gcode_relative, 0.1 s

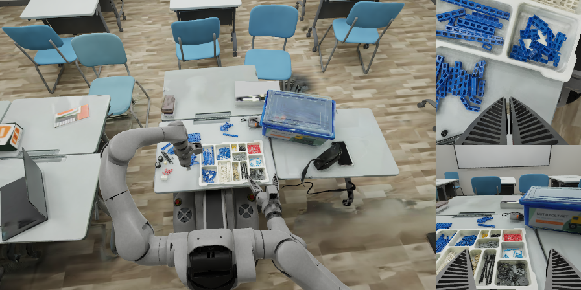R 362 -249 158, 93 2 -37, 2 -100 -3, 119. L 485 130 58, -1 -1 -100, -97 -25 1, 5. Camera -129 -33 1271, 53 -1 -85, -5 -100 -3

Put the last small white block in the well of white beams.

T2 G91 G1 X1.9 Y-14.9 Z-0.2 A-0.1 B-0.3 C1.5 S3.1
